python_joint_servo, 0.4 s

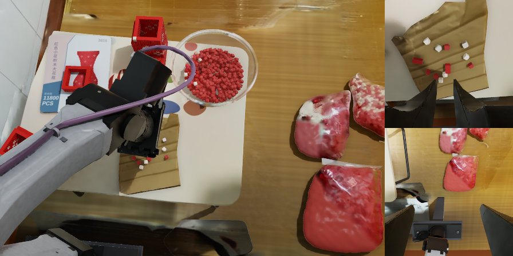R joints -10 85 111 -88 -5 -10, 273 -273 324, 47 0 -88, 1 -100 1, 87. L joints -24 83 47 -41 -4 -18, 223 133 53, 24 -2 -97, -9 -100 0, 21. Camera 50 -4 737, 30 7 -95, 8 -100 -4
right.servo_j([-0.181, 1.488, 1.940, -1.538, -0.083, -0.174])
right.gripper.move(0.087)
left.servo_j([-0.418, 1.454, 0.819, -0.711, -0.078, -0.319])
left.gripper.move(0.021)

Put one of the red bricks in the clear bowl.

left.servo_j([-0.423, 1.469, 0.812, -0.688, -0.081, -0.326])
left.gripper.move(0.020)
